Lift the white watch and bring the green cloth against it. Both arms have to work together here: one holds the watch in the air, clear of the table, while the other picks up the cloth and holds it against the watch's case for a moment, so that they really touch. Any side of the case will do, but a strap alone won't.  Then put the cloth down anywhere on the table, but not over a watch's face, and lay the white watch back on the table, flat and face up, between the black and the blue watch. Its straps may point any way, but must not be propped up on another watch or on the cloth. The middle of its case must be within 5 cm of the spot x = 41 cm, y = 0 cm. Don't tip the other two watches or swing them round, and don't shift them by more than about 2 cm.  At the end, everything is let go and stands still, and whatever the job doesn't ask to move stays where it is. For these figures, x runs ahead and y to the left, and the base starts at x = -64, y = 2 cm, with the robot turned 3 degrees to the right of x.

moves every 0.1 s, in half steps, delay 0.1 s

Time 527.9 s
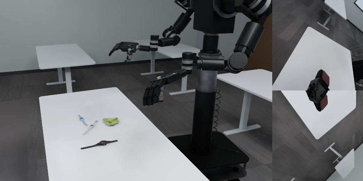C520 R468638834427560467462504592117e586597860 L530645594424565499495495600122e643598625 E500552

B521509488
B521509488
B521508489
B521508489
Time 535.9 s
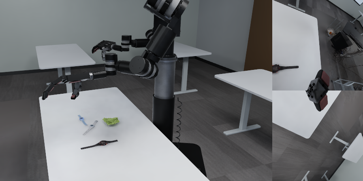C520 R419638853420560494496504600117e538598837 L396645606428565525529495596122e512598597 E500552

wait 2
R500514500e500514500 L500514500e500514500
R500528500e500528500 L500528500e500528500
R500536500e500536500 L500536500e500536500
R500534500e500536500 L500534500e500534500
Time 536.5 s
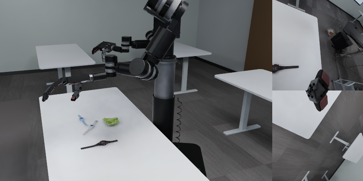C520 R419643853420560494496504600117e538601837 L396649606428565525529495596122e512602597 E500552

R500534500e500534500 L500534500e500534500
R500536500e500536500 L500536500e500534500
R500536500e500536500 L500536502e500536500
R500534500e500536500 L500536502e500536500
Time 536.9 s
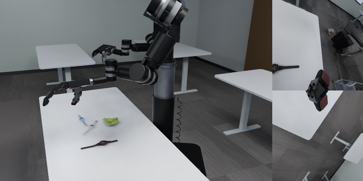C520 R419650853420560494496504600117e538608837 L396656606428565525529495596122e512609597 E500552

R500534500e502534500 L498534500e500534500
R502536502e500534500 L498534500e500534500
R502536500e500536500 L500534500e500536500
R500536500e500536500 L500536500e500536500
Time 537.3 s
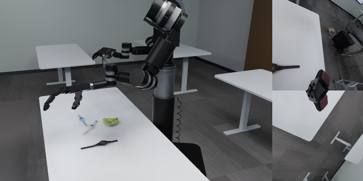C520 R419656853420560494496504600117e539615837 L396662606428565525529495596122e512615597 E500552

R500536500e500536500 L500536500e500536500
R500534500e500534500 L500534500e500534500
R500534500e500534500 L500536500e500534500
R500534500e500536500 L500536500e500536500
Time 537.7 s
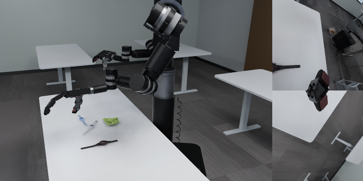C520 R419663853420560494496504600117e539622837 L396670606428565525529495596122e512623597 E500552

R500536500e500536500 L500534500e500536500
R500536500e500536500 L500534500e500536500
R500536500e500534500 L500536500e500534500
R500536500e500534500 L500536500e498534500
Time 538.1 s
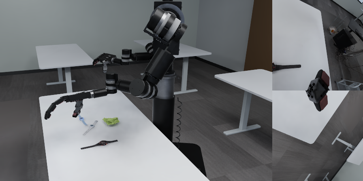C520 R419671853420560494496504600117e539630837 L396677606428565525529495596122e512630597 E500552

R500534500e500536500 L500534500e498536500
R500534500e500536500 L498534500e500536500
R500536500e500536500 L498536502e498536500
R500536502e500536500 L500536502e500534500
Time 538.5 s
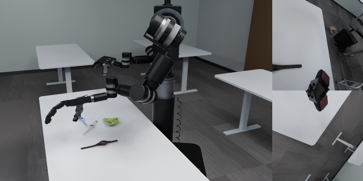C520 R419678853420560494496504600117e538636837 L395684606428565525529495596122e512637597 E500552

R500536502e500534500 L500536500e500534500
R500534500e500534500 L500534500e500534500
R500534500e500536500 L500534500e500536500
R500536500e500536500 L500536500e500536500
